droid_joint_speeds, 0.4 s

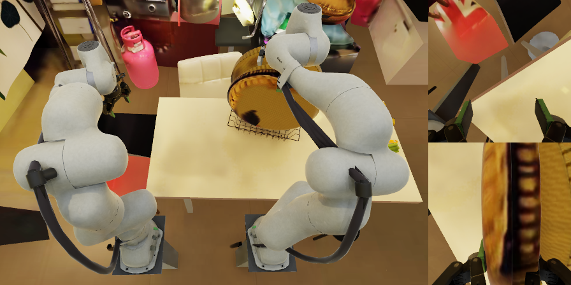R joints 46 -16 -44 -115 -12 105 -68, 510 -307 401, 4 0 -100, 97 -26 4, 47. L joints 25 -7 -14 -130 -3 122 -41, 490 372 269, 0 0 -100, 81 -58 0, 87. Camera -191 -16 1193, 48 -2 -88, -2 -100 2

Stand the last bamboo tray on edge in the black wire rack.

[0.00, 0.02, -0.02, -0.09, 0.01, 0.12, -0.01, 0.92, 0.00, 0.00, 0.00, 0.00, 0.00, 0.00, 0.00, 0.00]
